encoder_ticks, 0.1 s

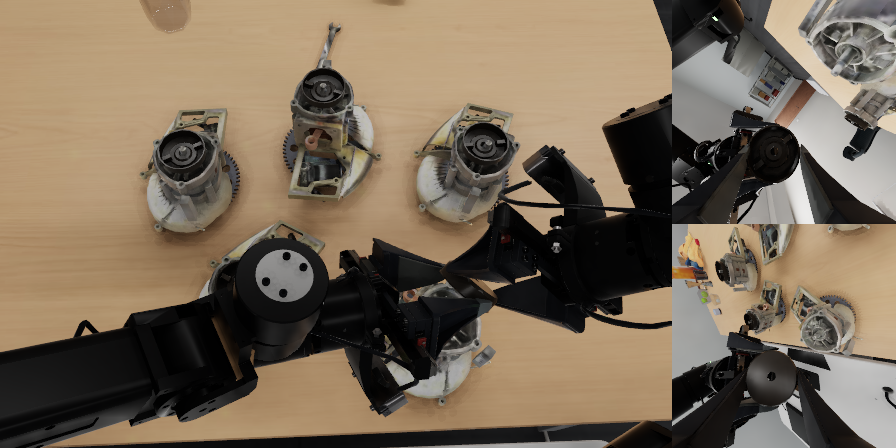R joints 27 59 66 -68 -30 49, 165 -130 239, 11 64 -76, -24 -72 -65, 51. L joints -64 81 45 25 12 148, 164 -115 231, 21 -96 -20, 77 29 -57, 51. Camera 10 6 709, 42 -3 -91, -4 -100 1
2353,2721,2803,1271,1702,2604,51,1318,2967,2557,2336,2190,3735,51

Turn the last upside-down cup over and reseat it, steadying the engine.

2353,2721,2803,1271,1702,2604,18,1318,2967,2557,2336,2190,3735,11
